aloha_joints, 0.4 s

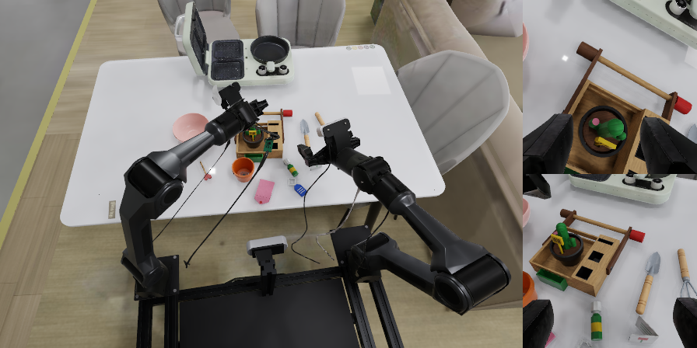R joints 23 52 -35 1 18 -1, 279 -180 223, 79 32 -53, 37 -93 -1, 83. L joints -42 110 -95 36 52 -85, 423 21 188, 66 1 -75, 32 -91 27, 46. Camera -188 3 885, 50 -3 -87, -7 -100 -1
[-0.740, 1.918, -1.664, 0.622, 0.916, -1.475, 0.55, 0.404, 0.914, -0.616, 0.023, 0.307, -0.014, 0.99]

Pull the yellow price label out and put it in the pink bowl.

[-0.835, 1.894, -1.369, 1.020, 0.736, -1.629, 0.56, 0.404, 0.914, -0.616, 0.023, 0.307, -0.014, 1.00]
